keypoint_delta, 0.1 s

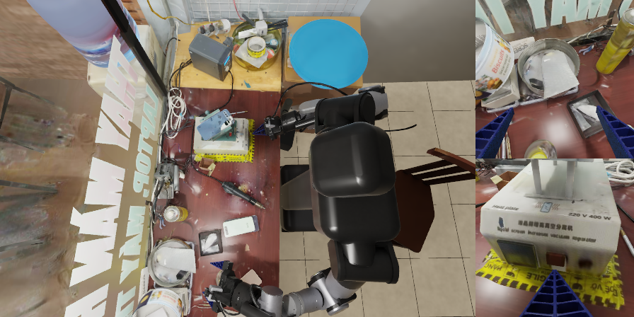R 84 1172 394, -89 43 -17, -19 0 98, 0. L -111 992 -246, -78 59 19, 25 2 97, 103. Camera 1220, 0 98 22, 100 0 0

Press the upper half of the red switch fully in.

R488500499500498499500498499
